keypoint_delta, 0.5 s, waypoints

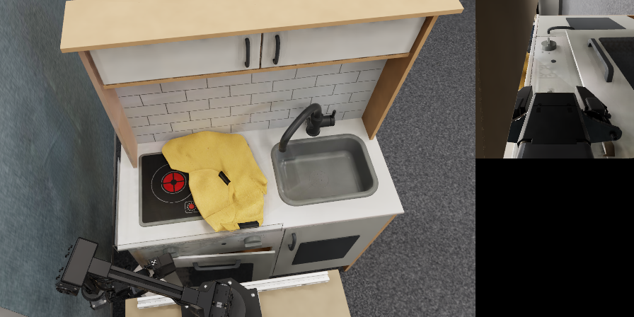R -163 907 254, 89 7 44, -7 100 -2, 53. Camera 859, 0 86 51, 100 0 0

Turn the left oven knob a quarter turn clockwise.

R507502512498497500500497501
